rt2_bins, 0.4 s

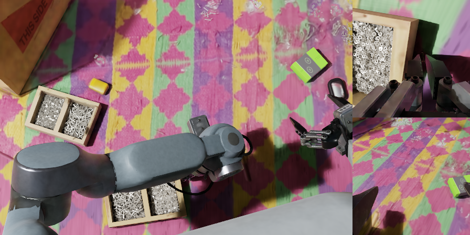R 302 -333 231, 80 21 -57, 26 -97 1, 101. L 253 -39 13, -1 24 -97, 7 -97 -24, 8. Camera 107 27 1183, 25 -7 -96, -27 -96 0

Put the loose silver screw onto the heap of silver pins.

0 128 128 128 128 128 128 0 128 128 127 128 128 128 239
